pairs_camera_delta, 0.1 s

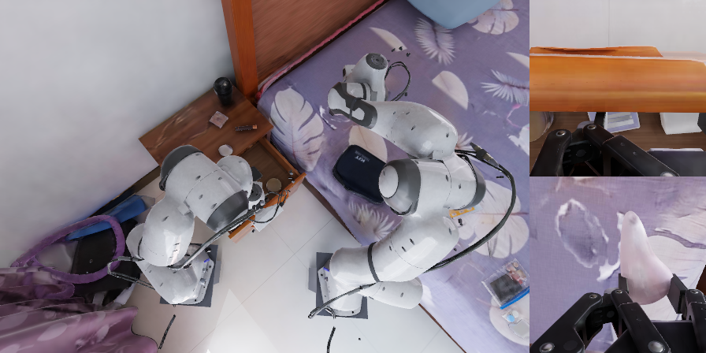R 305 -289 1146, -11 19 98, -69 70 -21, 44. L -47 162 1243, -1 32 95, -76 62 -22, 89. Camera 1163, 1 -31 -95

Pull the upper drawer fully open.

R: position x=+0 y=+0 z=+0 grip=-40 | L: position x=-37 y=-1 z=+2 rotation rx=-2.7 ry=-2.0 rz=-3.6 grip=-6
